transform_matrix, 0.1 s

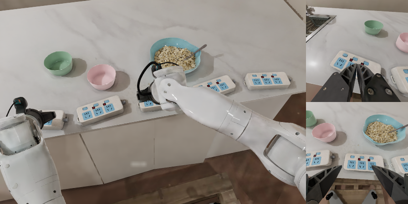R 599 -62 107, 58 0 -82, 1 -100 0, 75. L 639 351 69, 73 5 -69, 8 -100 1, 0. Camera 92 84 791, 56 -15 -81, -26 -96 0
right matrix: 0.818 0.005 0.576 0.599 0.006 -1.000 0.000 -0.062 0.576 0.004 -0.818 0.107; gripper: 0.075
left matrix: 0.684 0.080 0.725 0.639 0.059 -0.997 0.054 0.351 0.727 0.006 -0.686 0.069; gripper: 0.000

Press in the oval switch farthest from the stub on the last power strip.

right matrix: 0.817 0.006 0.576 0.599 0.006 -1.000 0.000 -0.062 0.576 0.003 -0.817 0.107; gripper: 0.076
left matrix: 0.672 0.071 0.737 0.641 0.054 -0.997 0.046 0.366 0.739 0.009 -0.674 0.070
